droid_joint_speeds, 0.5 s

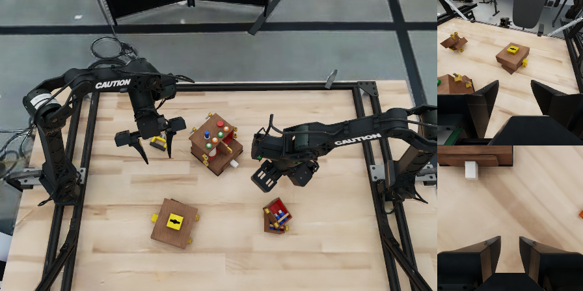R joints -8 98 59 -38 8 -145, 67 -124 62, 17 20 -96, 73 -68 -1, 22. L joints 42 109 72 -81 43 125, 75 193 121, -74 -20 -64, -30 95 5, 57. Camera -309 19 1022, 42 1 -91, -1 -100 -1

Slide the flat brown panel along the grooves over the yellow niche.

[0.00, 0.00, 0.00, 0.00, 0.00, 0.00, 0.72, -0.21, -0.15, -0.03, 0.00, -0.16, -0.11, 0.27]
